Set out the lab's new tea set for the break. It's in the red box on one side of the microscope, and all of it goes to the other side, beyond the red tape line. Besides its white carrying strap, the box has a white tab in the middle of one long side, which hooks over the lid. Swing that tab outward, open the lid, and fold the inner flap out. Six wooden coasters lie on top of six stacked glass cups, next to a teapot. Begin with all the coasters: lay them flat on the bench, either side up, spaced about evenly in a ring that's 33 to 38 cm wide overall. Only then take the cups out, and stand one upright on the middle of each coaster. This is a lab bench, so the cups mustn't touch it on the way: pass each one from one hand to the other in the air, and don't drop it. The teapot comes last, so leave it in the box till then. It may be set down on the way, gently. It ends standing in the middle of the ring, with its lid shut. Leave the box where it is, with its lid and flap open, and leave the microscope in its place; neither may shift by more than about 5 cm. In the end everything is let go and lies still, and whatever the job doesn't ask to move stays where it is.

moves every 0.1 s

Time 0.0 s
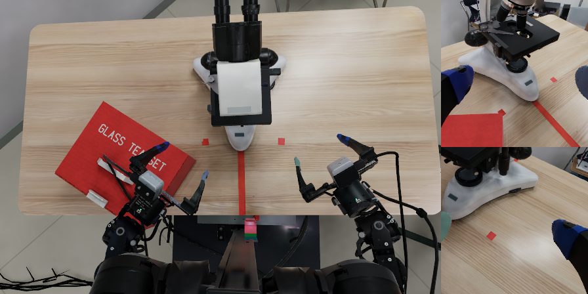C581 R542679272457539582586490550099e568642177 L473668266559519579580495441100e435641174

L495501499501501504500
L490503498501502508500
L482504497501503513500
L478505495502505517500
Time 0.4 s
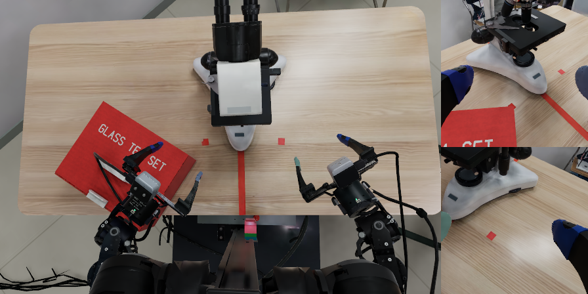C581 R542679272457539582586490550099e568642177 L468668265559524578579506439100e433638174

L475504495503505519500e478477503
L474505495502505519500e478476504
L474506495502505520500
L474506495502505519500
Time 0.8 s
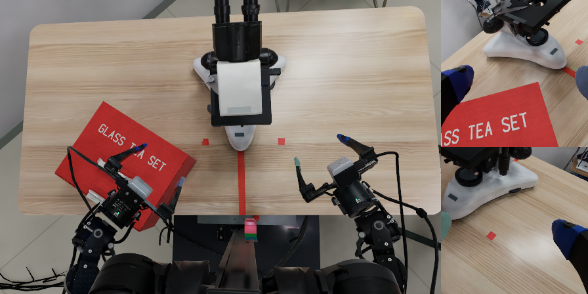C581 R542679272457539582586490550099e568642177 L459669263557535575570528434100e426631174

L474506495502505519500
L473506495502505519500
L473505495502505519500e493484500
L473506495502505519500
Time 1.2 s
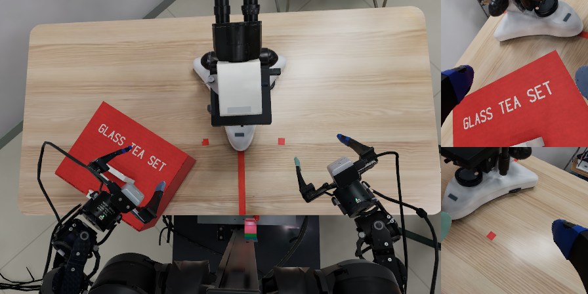C581 R542679272457539582586490550099e568642177 L449670261551547572555547431100e424625174

L473506495502505519500
L472505496502504519500
L472504496502504519500
L473504496503505519500e504500495
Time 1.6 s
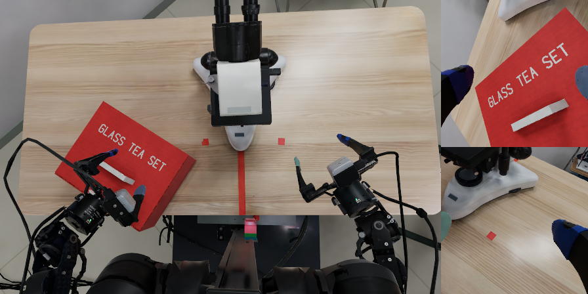C581 R542679272457539582586490550099e568642177 L439672260543557570535562429100e423622173

L473503496503505519500e506503494
L471502496503503518500
L471502495502503519500
L472503494502504519500
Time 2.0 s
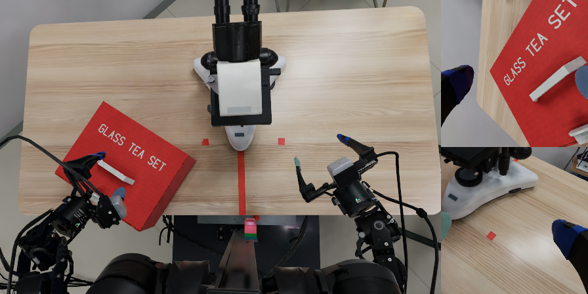C581 R542679272457539582586490550099e568642177 L429673258532564570512571430100e424622172

L473502494502504518500e507506495
L475502495502504516500e509511494
L481500498502501511500
L485500498502501509500
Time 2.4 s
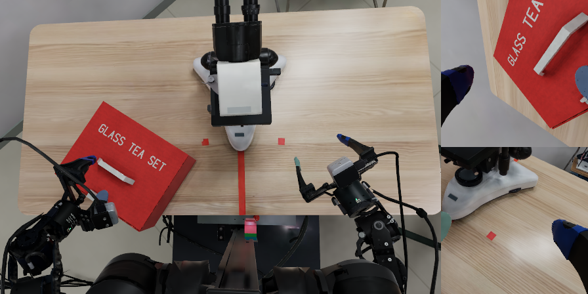C581 R542679272457539582586490550099e568642177 L422673257523568570494573432100e426623171

L486500497502501509500
L486502496501501508500e507509497
L488502496500501507500e507512498
L489500499501500505500
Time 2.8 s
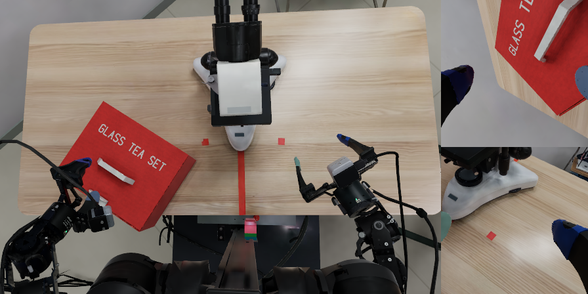C581 R542679272457539582586490550099e568642177 L418674256518568571485573433100e428625170

L490500499501501505500
L490501498500501506500
L490501498500501506500e504506499
L493500498500500504500e505507499
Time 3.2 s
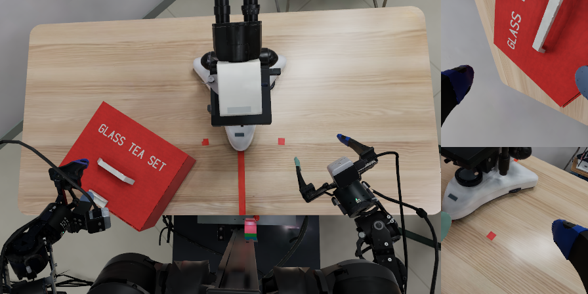C581 R542679272457539582586490550099e568642177 L415674255514569571478572434100e428626170

L496499499
L498500499
L498501499
L498501499
L498501499
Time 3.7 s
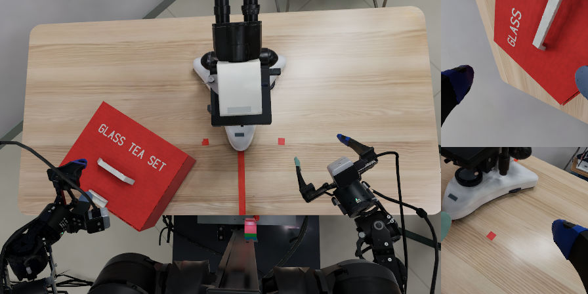C581 R542679272457539582586490550099e568642177 L415674255514569571478572434100e429627170

hold
hold
L503505505500497502500
L508511511499494504500
L515516514498493503500
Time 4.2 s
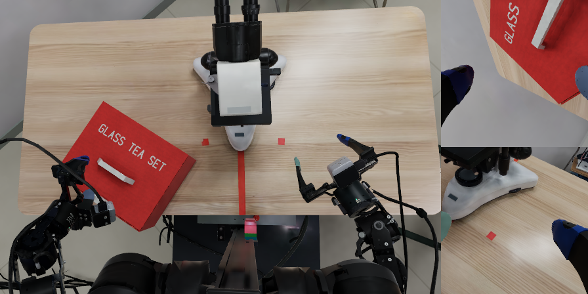C581 R542679272457539582586490550099e568642177 L415677258505570571480570432100e429630170

L515519516498493503500
L509518508498496502500
L503514501
L491508486
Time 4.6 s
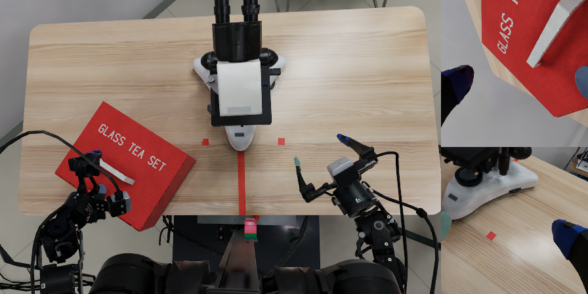C581 R542679272457539582586490550099e568642177 L418683260501572570481569430100e430633172

L483504475e503483488
L478503467e506481485
L475506464497499501500
L481505472497499500500
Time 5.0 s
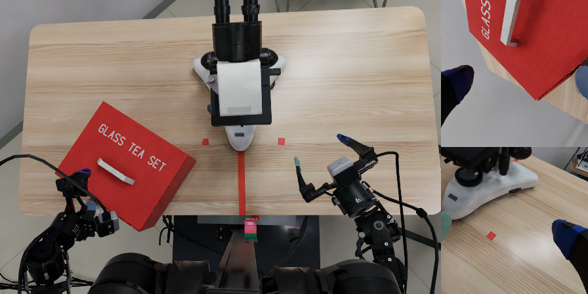C581 R542679272457539582586490550099e568642177 L411683249501572570481569430100e433628167

L486503481
L489501485500500500500e509502495
L498496495504501500500e511507496
L506490507508503500500
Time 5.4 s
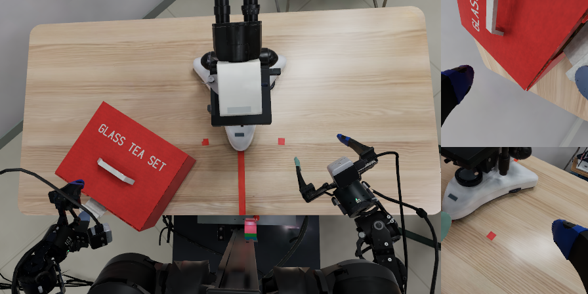C581 R542679272457539582586490550099e568642177 L409683245502570571480570431100e436628166

L517489521513505500500
L522490528517504499500
L518495520512503498500
L515498520510501499500
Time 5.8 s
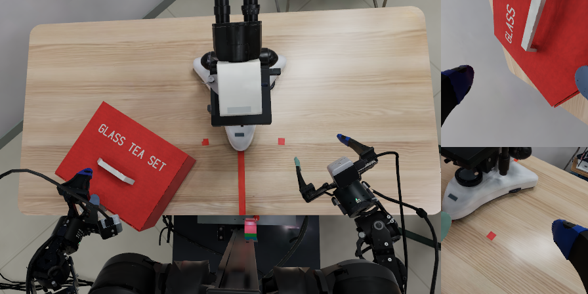C581 R542679272457539582586490550099e568642177 L415680253506556582478581446100e438633167

L517500524512500499500
L522500528510501498500
L520500527505500499500
L516497523
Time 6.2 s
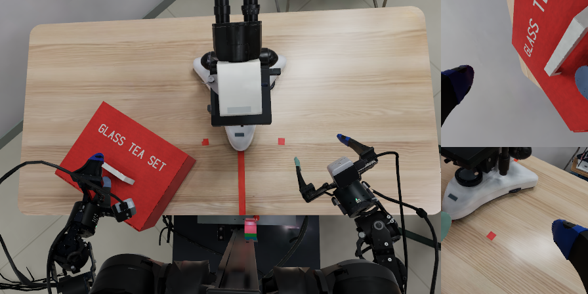C581 R542679272457539582586490550099e568642177 L422680263506547588479587455100e439639170

L513494519500501500500
L508488514493501501500
L507480513489502501500
L508475514489503502500
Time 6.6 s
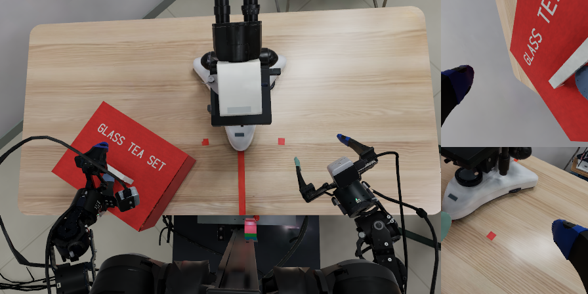C581 R542679272457539582586490550099e568642177 L424677267505560580480579442100e435640173

L508476515490502502500
L503482506495502501500
L498485497
L491490487500500498460e497482489
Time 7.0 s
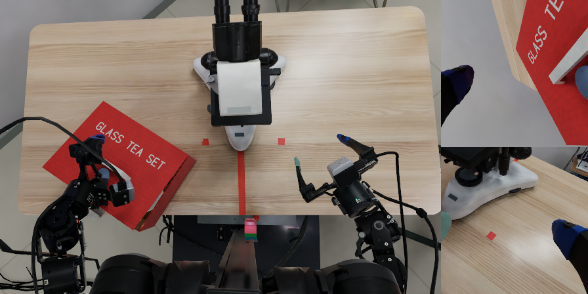C581 R542679272457539582586490550099e568642177 L424671268506564576479575438093e431638175

L488493483500498496460e500480486
L485495481499495492460
L484496481500492487460
L482497480500490485460
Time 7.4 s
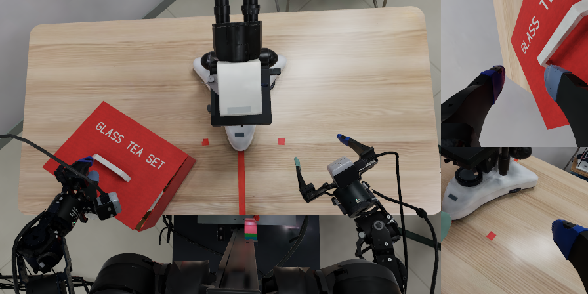C581 R542679272457539582586490550099e568642177 L419668261510563577494578437032e432633170

L481498479500489484461
L481500478500489484477e505488490
L480504476500489483494e503486491
L480509473500491484500
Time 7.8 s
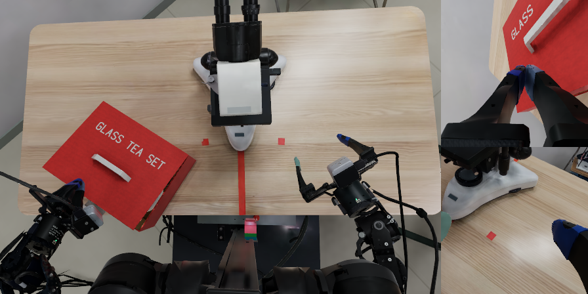C581 R542679272457539582586490550099e568642177 L413668252514559579521577439000e435630167

L479513471500491483500
L482518473501491482500
L484521476501491482500
L490526481501492482500
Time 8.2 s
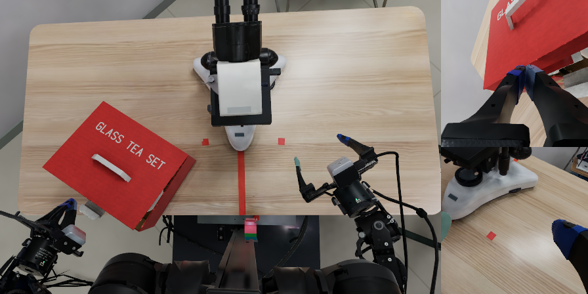C581 R542679272457539582586490550099e568642177 L406675242519554582546569444000e436630166

L494525487502493484500
L497518493502496489500
L499514496502497492500
L500513498502498492500
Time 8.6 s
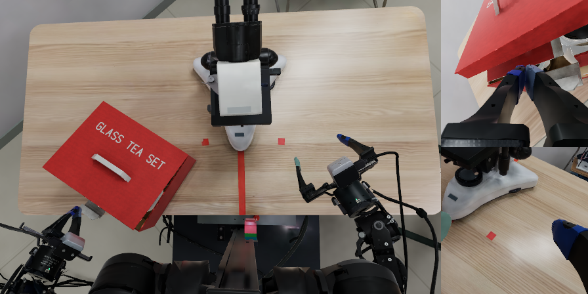C581 R542679272457539582586490550099e568642177 L406683238522548585560562450000e435634168

L501513498501498492500
L499511499501498494500
L499508500502499496500
L499504501501499497500
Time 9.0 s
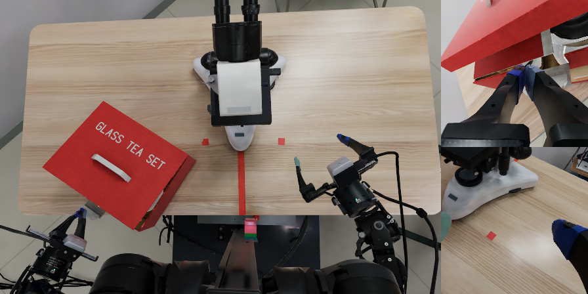C581 R542679272457539582586490550099e568642177 L406687237523545586566557452000e435637170

L499504501501499497500
L500505501501499497500
L500507500501499496500
L500506500501499496500
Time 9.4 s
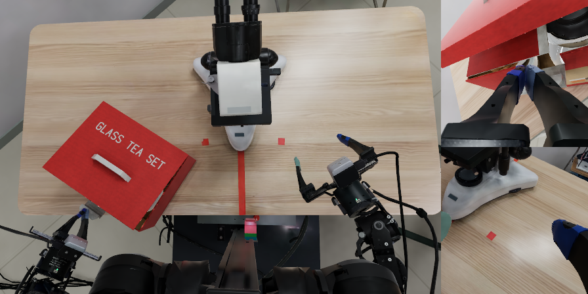C581 R542679272457539582586490550099e568642177 L407690237524542587570554454000e435638172

L499503500
L498500501
L498498502
L499499502
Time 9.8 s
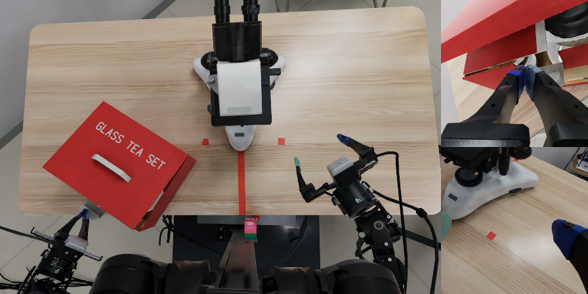C581 R542679272457539582586490550099e568642177 L407690236524542587571553454000e435639172

L499498502
L499498502
L499499502
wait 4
L505500507501500497500
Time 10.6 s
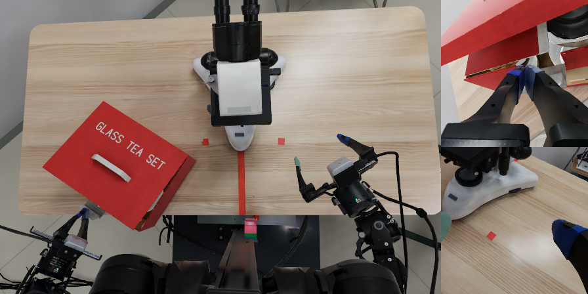C581 R542679272457539582586490550099e568642177 L407690237525541588571554455000e434639173

L509499513502499493500
L516496522504498488500
L521492528505497485500
L516494519504498489500
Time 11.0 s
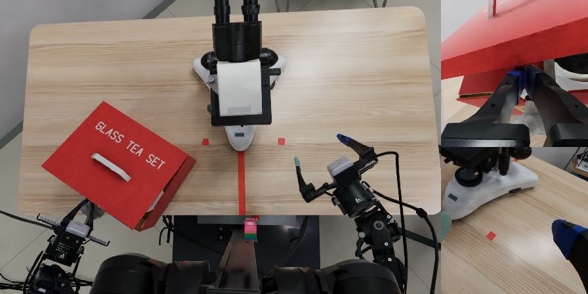C581 R542679272457539582586490550099e568642177 L411688246528534590579545459000e435642174

L515481518504499491500
L517469522504498490500e502493492
L521458528505498491500e502489490
L524460525502500491500
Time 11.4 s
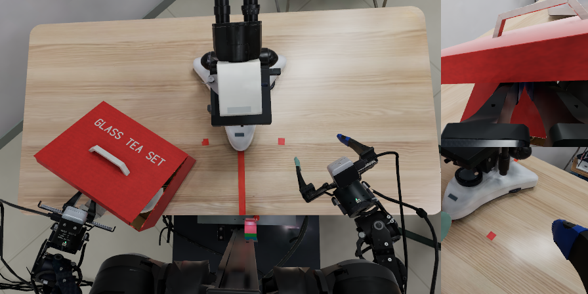C581 R542679272457539582586490550099e568642177 L417677255528526593587535464000e437641172

L528461532502501492500
L529465538501500494500
L528472536501501496500e490500507
L525478531501502497500e481493508
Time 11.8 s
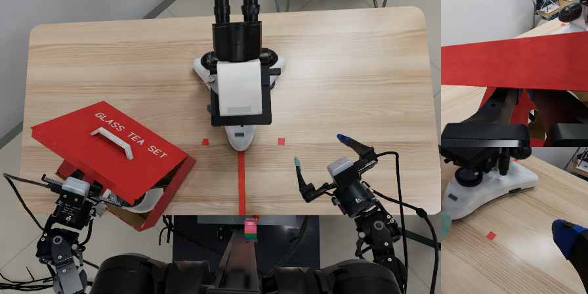C581 R542679272457539582586490550099e568642177 L426664269528522593590528466000e437643174

L524486527498503497500
L517490518
L517493521499501499500e484497512
L519499527496500500500e480498518
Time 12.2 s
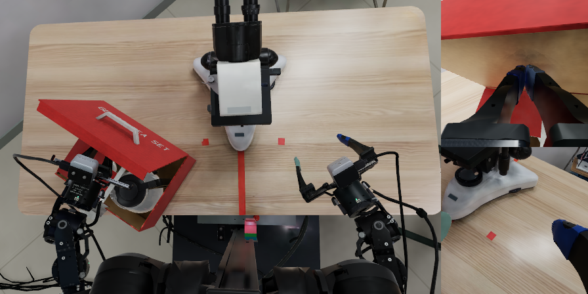C581 R542679272457539582586490550099e568642177 L433662279529525592591524465000e431642179

L524499529496502500500
L523502529495501500500
L522506529494500501500
L521505527494501501500
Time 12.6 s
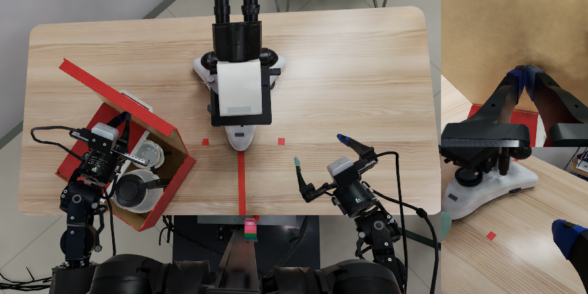C581 R542679272457539582586490550099e568642177 L441664290529534590590521463000e426646190

L521509526493500501500
L519512528491499503500
L512509517494500502500
L505504508497500501500
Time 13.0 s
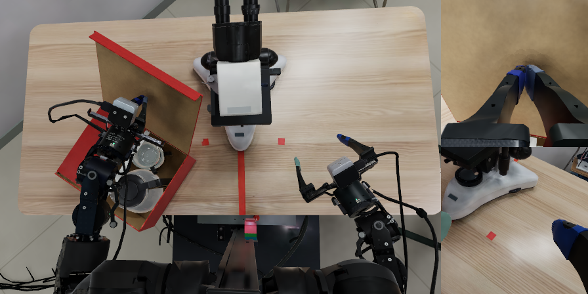C581 R542679272457539582586490550099e568642177 L447668299528543586590520461000e425649200

L501507503496499501500
L493507490497499501500
L484507476498499501500
L487505480
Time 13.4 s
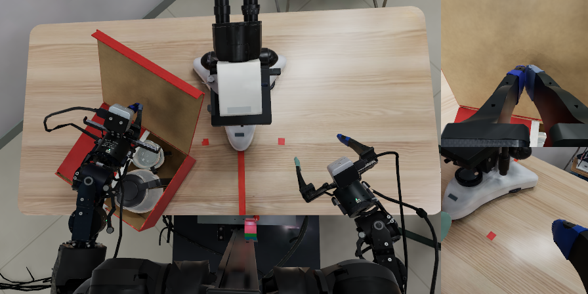C581 R542679272457539582586490550099e568642177 L443671294525547585591519462000e425647196

L489503480499500502500
L485503474
L479507468498500502500
L486505478497500502500
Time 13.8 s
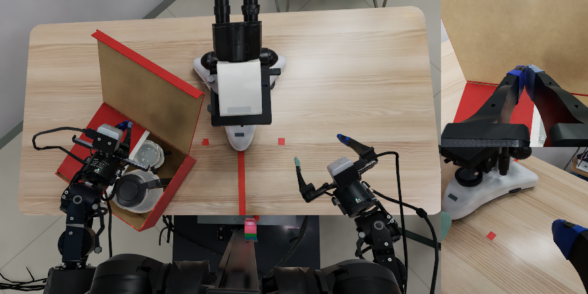C581 R542679272457539582586490550099e568642177 L437672285524548584590521462000e425642187

L487504478
L485504473499500502500
L479508468498499502500
L486507477
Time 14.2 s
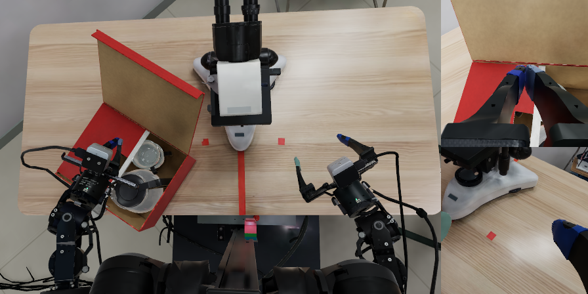C581 R542679272457539582586490550099e568642177 L432673275524550584589522461000e426637179

L484507477499499502500
L480508472
L476511467498498502500e503479482
L483509477497498502500e498480489
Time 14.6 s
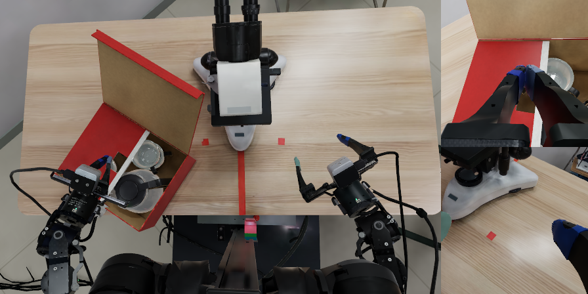C581 R542679272457539582586490550099e568642177 L425676265522550584590523462000e428632173

L485509478497499502500
L484505479
L483508477498499502500
L486507480498498502500
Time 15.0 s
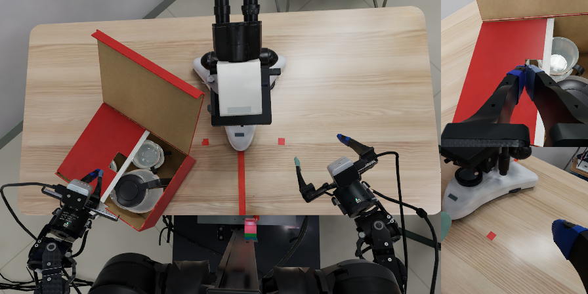C581 R542679272457539582586490550099e568642177 L420678258521551583589526462000e429628170

L489505484e500489496
L493504489e498491498
L494505490
L495502493
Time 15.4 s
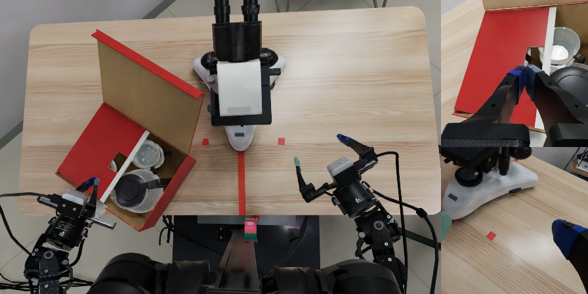C581 R542679272457539582586490550099e568642177 L417679254519551584589526463000e429626169

L494504491
L494503492
L494503491499500501500
L495503491
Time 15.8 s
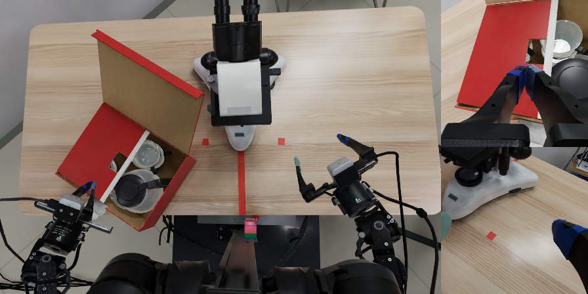C581 R542679272457539582586490550099e568642177 L415679252519552584589527463000e429625169

L496503493
L498502496
L499501497
L499501497
L499501497
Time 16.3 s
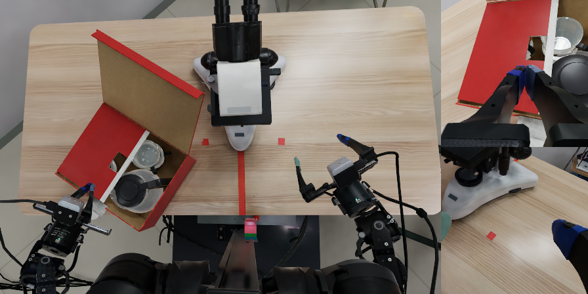C581 R542679272457539582586490550099e568642177 L414680251519552583589527463000e429624169

L500501498
hold
hold
L494505490500499498500
L489510482500499496500
